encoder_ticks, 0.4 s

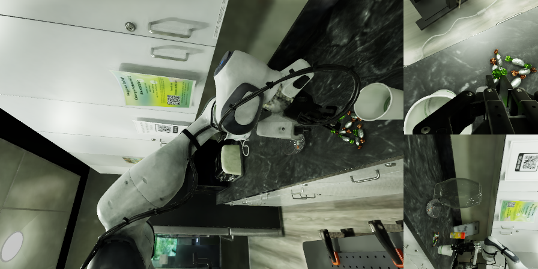R joints -25 15 -8 -120 10 117 -5, 432 -235 138, -19 28 -94, 58 81 12, 14. Camera 131 -597 552, 54 83 -13, 0 -16 -99
1768,2223,1960,682,2164,3383,1992,14

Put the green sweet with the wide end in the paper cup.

1723,2360,1925,940,2175,3126,2083,0
